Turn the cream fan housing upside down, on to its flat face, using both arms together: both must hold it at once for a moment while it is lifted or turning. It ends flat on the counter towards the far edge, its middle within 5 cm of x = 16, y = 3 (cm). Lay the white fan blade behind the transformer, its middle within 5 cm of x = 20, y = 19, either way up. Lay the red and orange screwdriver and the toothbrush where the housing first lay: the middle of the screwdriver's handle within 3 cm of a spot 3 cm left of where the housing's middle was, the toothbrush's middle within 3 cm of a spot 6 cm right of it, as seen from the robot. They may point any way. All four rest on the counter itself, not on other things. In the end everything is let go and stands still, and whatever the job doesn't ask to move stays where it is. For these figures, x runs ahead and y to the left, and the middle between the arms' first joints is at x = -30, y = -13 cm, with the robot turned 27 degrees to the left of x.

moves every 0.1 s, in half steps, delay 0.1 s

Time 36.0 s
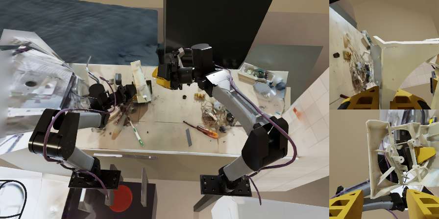C557 R491635375404525514528593522043 L475666388586501551516404475005

R506470487510498505500
R504480491507498503500
R501494497
hold
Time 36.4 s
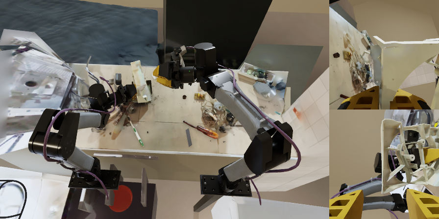C557 R492631373404523516526593526043 L475666388586501551516404475005

hold
R473504505
R450506510499502498500
R437506512
R440510525499508498500
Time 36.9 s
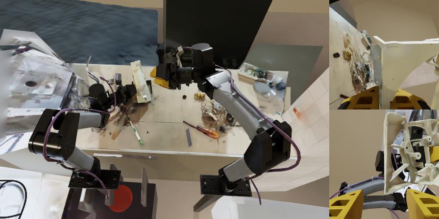C557 R486632371403523512525593527043 L475666388586501551516404475005

R453506534501510497500
R460502534502510499500
R471496529503510501500
R476498526503508501500
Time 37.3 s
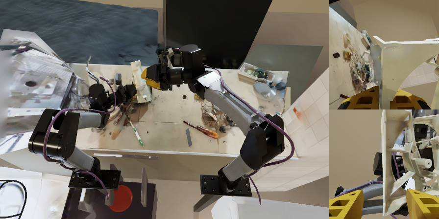C557 R480634372404524513526593526043 L475666388586501551516404475005

R477498523503508501500
R472502524502508499500
R475502525502506499500
R477500523502506499495
